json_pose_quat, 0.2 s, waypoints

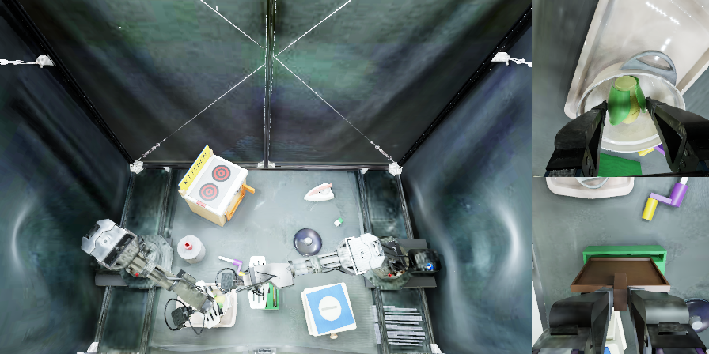R -104 9 175, 0 -8 -100, 100 1 0, 12. L -156 190 42, -1 -1 -100, 87 49 -1, 49. Camera -219 12 1231, 44 -1 -90, 1 -100 1
{"right": {"position": [-0.104, 0.009, 0.175], "rotation": [0.029, 0.704, 0.709, -0.027], "gripper": 0.012}, "left": {"position": [-0.156, 0.190, 0.042], "rotation": [0.000, 0.506, 0.862, -0.006], "gripper": 0.049}}

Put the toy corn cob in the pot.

{"right": {"position": [-0.104, 0.009, 0.174], "rotation": [0.025, 0.705, 0.709, -0.023], "gripper": 0.000}, "left": {"gripper": 0.042}}
